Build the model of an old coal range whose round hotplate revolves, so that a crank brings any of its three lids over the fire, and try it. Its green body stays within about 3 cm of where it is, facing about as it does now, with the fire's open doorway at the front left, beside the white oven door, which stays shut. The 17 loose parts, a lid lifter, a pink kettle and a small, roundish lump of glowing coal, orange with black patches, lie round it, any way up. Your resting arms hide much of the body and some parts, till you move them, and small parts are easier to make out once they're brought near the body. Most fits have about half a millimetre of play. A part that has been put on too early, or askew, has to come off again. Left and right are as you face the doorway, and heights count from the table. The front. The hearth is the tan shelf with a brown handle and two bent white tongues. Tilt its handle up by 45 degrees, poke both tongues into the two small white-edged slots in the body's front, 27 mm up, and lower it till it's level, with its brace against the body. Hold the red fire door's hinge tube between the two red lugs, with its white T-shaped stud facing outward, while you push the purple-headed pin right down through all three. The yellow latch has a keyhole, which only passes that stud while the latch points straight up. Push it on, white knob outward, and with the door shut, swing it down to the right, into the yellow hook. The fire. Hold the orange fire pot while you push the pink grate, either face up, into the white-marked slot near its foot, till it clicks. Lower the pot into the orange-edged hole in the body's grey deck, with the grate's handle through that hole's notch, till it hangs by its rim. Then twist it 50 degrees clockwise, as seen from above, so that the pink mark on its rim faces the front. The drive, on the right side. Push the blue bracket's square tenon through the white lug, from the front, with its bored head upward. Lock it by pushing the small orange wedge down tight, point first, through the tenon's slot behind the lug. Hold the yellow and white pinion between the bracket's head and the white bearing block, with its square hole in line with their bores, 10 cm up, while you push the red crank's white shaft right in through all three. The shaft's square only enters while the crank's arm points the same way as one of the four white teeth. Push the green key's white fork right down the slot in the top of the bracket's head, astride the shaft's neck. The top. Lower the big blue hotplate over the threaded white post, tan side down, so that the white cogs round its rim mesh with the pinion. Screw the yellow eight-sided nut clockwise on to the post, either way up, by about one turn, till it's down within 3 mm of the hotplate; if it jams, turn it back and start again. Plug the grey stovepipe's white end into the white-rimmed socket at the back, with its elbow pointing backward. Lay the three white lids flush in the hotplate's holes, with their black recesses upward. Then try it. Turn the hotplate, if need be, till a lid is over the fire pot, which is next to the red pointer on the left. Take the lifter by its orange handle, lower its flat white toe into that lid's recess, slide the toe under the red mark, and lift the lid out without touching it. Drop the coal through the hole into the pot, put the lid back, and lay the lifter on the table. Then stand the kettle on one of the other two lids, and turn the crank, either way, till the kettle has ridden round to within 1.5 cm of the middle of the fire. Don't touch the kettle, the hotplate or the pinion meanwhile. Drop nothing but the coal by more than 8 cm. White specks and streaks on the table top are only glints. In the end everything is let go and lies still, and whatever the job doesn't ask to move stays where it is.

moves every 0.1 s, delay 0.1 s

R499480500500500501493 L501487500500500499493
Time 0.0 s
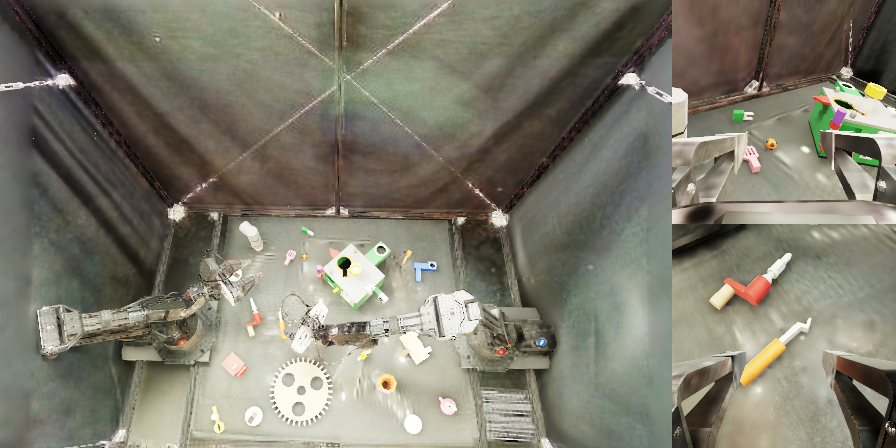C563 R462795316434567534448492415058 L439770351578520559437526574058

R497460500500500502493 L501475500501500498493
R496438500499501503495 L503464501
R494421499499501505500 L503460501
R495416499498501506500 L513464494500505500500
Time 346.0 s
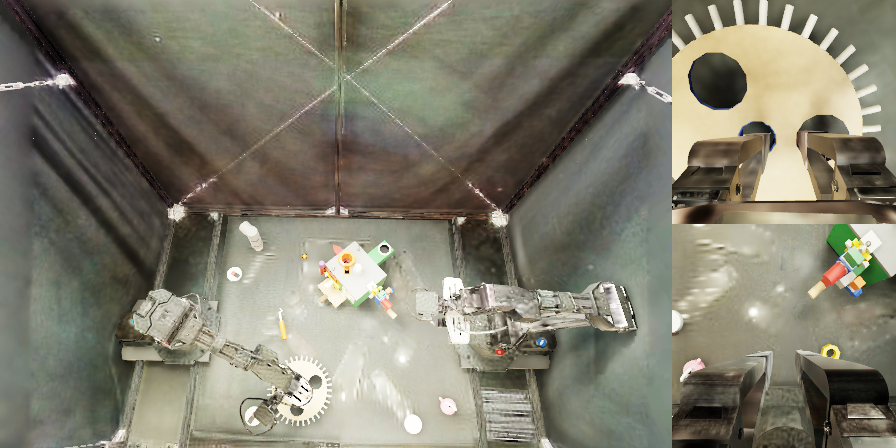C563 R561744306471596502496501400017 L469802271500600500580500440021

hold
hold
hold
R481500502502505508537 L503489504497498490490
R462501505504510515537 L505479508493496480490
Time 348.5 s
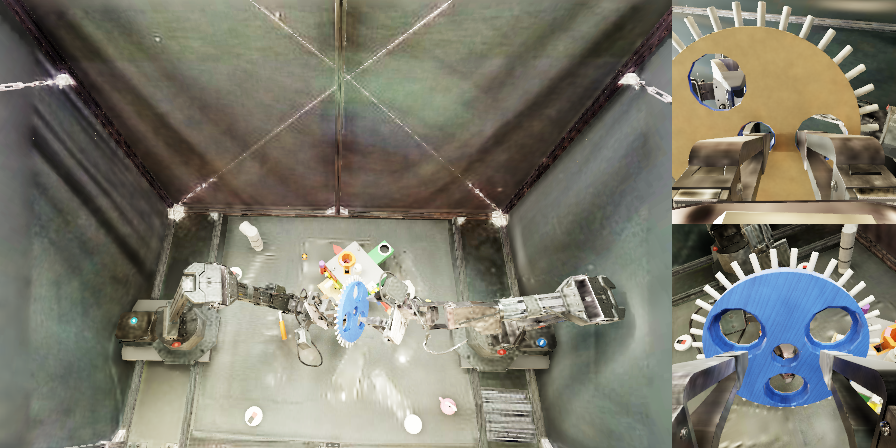C563 R516738311421557522463484409053 L513754311586457473464410525021

L499508499
L500508499
L499506499
L499504499
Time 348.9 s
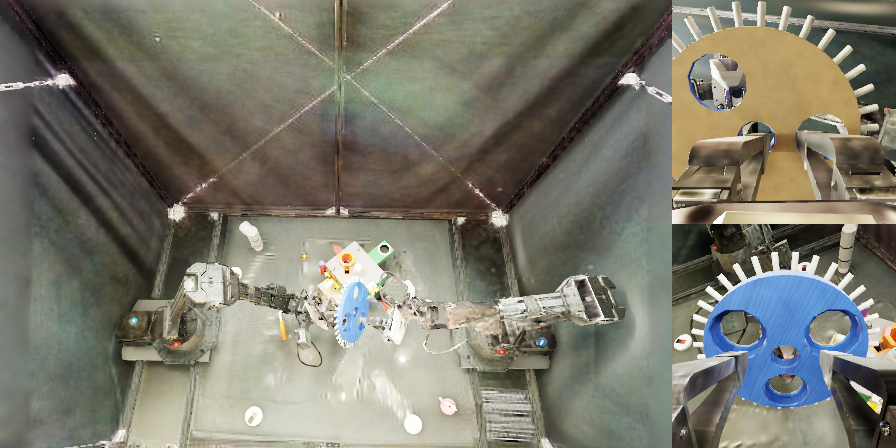C563 R516738311421557522463484409053 L513755311586458473464410526021

L499502499
L499502499
L499502499
L500502499
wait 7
R492505502
R485510504499501500500
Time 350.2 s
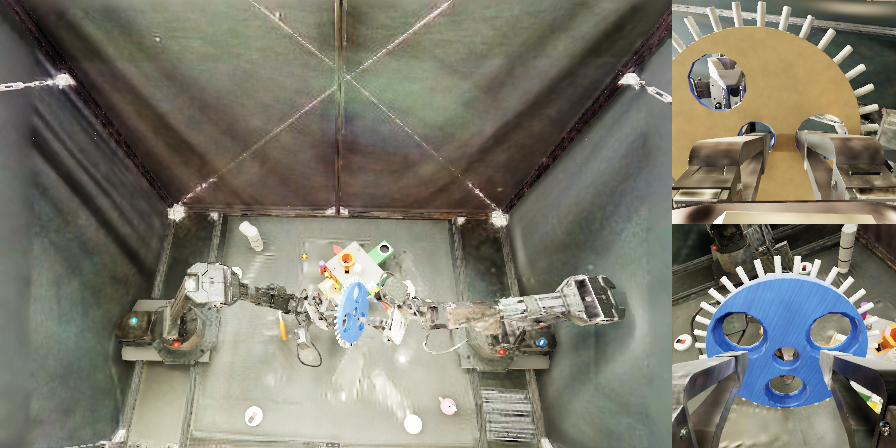C563 R516739311421557522463484408053 L513755311587458473465410527021

R480514506
R479514507
R483508505
R488502505
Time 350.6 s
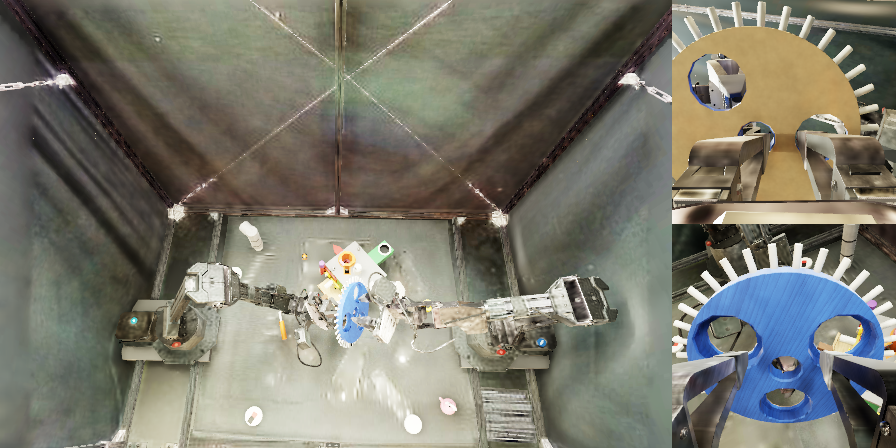C563 R511745313422559522462484409053 L513755311587458473465410527021

R492497503
R495495502
R496494501
R497494500
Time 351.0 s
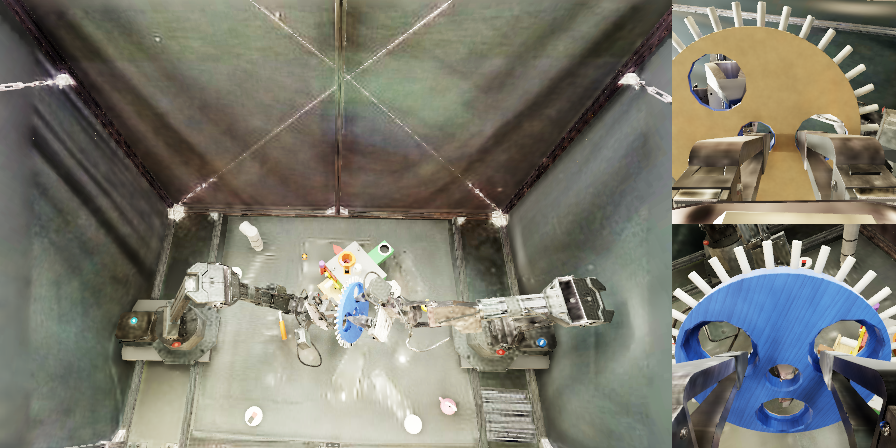C563 R509746314422559522462484409053 L513755311587458473465410527021

R497494500
R497494500
R498496500
R499498500
hold
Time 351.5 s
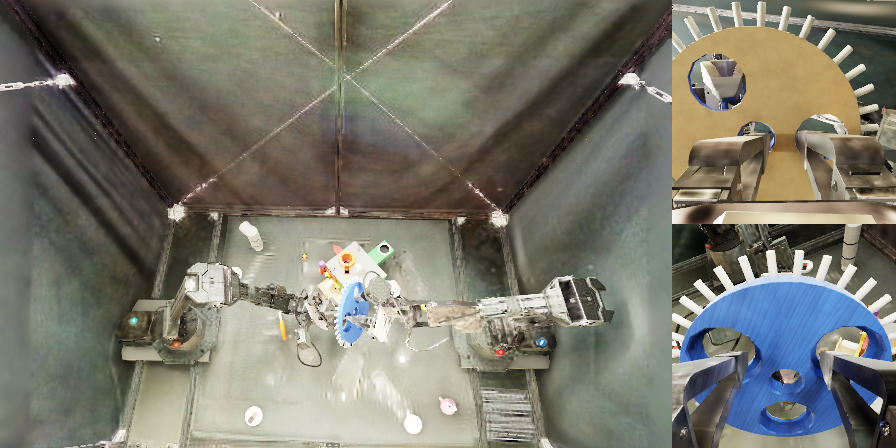C563 R508745314421558522462483409053 L513755311587458473465410527021

hold
hold
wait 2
R500500500500501500460
R500500500500501501460
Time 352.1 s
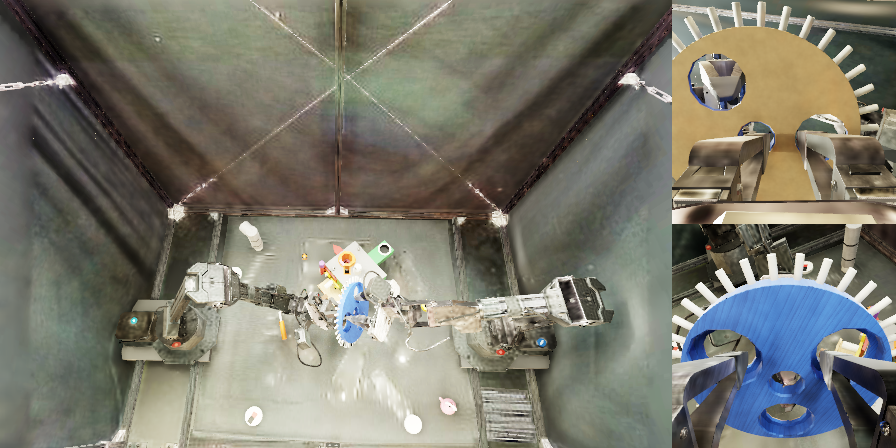C563 R508745314421557522462483409047 L513755311587458473465410527021

R500500500500500500461
R500501499500499500464
R500500499500500500464
R500500500500500500464
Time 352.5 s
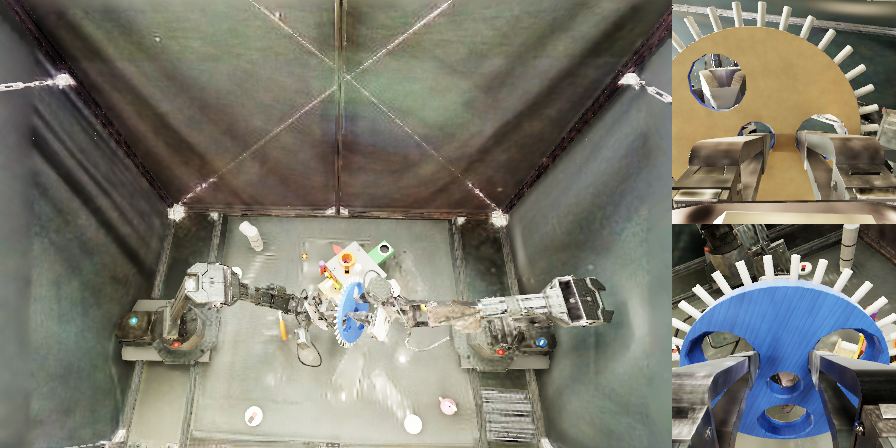C563 R508744314421557523461483409037 L513755311587458473465410527021

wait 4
L500500500500500500514
L500500500500500500511
L500500500500500500509
hold
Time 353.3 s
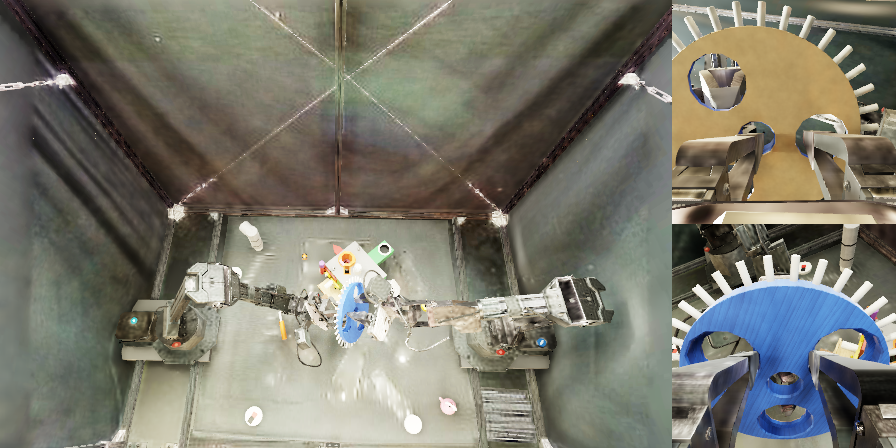C563 R508745314421557523461483410037 L513755311587458473465410527031

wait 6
L496503501
L492506501500500501500
L485512504
L480516507
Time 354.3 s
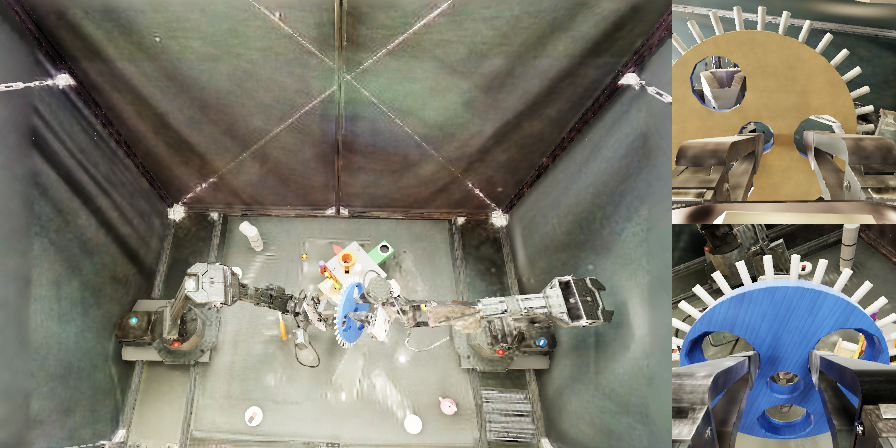C563 R508745314421557523461483410037 L511757310587458473465410528031

L478513511
L478508511500499499500
L486505508
L493503505
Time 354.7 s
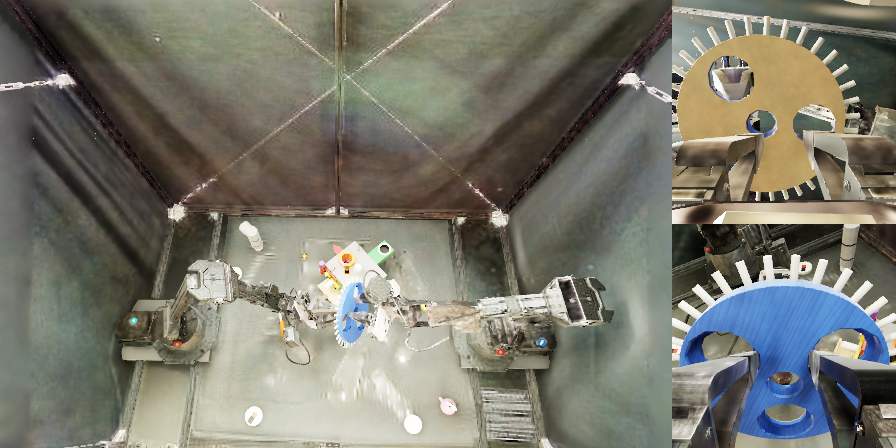C563 R508745314421557523461483410037 L504759313586457473464411528031

L498503503
L499503503
L499503503
L499503503
L499503503
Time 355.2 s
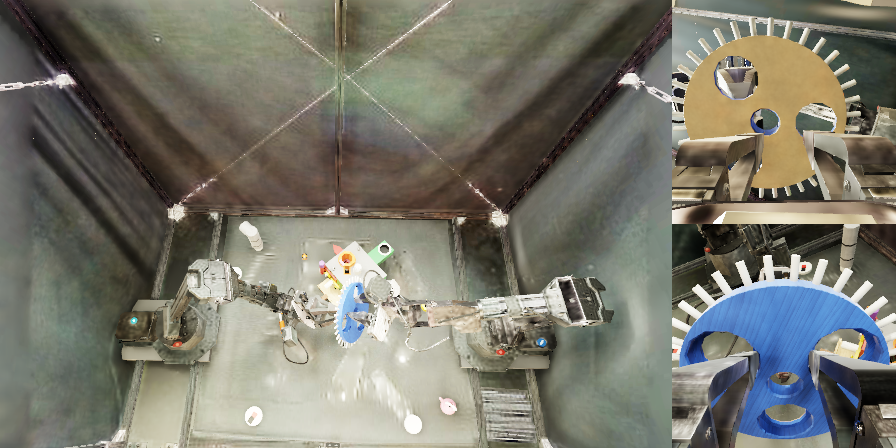C563 R508745314421557523461483409037 L503759313586457473464411528031

L499502502
hold
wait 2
R513493501496504500490 L493498499499499508500
R526487502491508501490 L485494499497498515500
